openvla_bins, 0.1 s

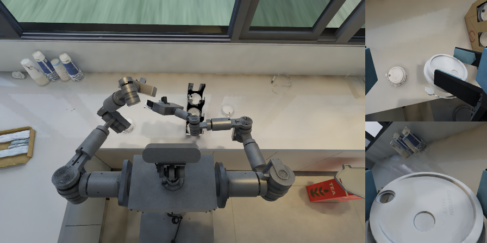R -157 -103 1090, -76 -33 57, 62 -6 79, 77. L -196 -156 988, 4 -4 100, 97 25 -3, 81. Camera 1248, 1 -46 -89

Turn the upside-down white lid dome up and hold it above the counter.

128 129 128 158 141 105 206 128 128 128 128 128 128 255
